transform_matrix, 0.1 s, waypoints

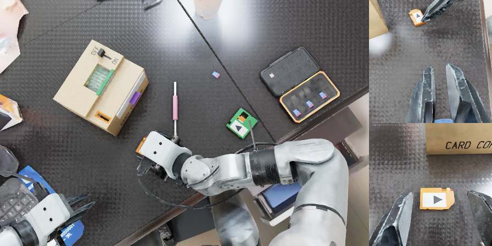R 259 3 25, 63 52 -58, 63 -77 0, 54. L 189 142 90, 19 -74 -64, -97 -26 1, 11. Camera 142 -47 720, 19 -6 -98, -35 -94 -1
right matrix: 0.445 0.634 0.632 0.259 0.364 -0.774 0.519 0.003 0.818 -0.001 -0.575 0.025; gripper: 0.054
left matrix: 0.176 -0.966 0.191 0.189 -0.615 -0.259 -0.744 0.142 0.768 0.013 -0.640 0.090; gripper: 0.011

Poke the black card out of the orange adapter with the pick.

right matrix: 0.446 0.639 0.627 0.258 0.364 -0.769 0.525 0.004 0.818 -0.006 -0.576 0.024; gripper: 0.056
left matrix: 0.174 -0.966 0.190 0.189 -0.620 -0.257 -0.742 0.142 0.765 0.012 -0.643 0.091; gripper: 0.010
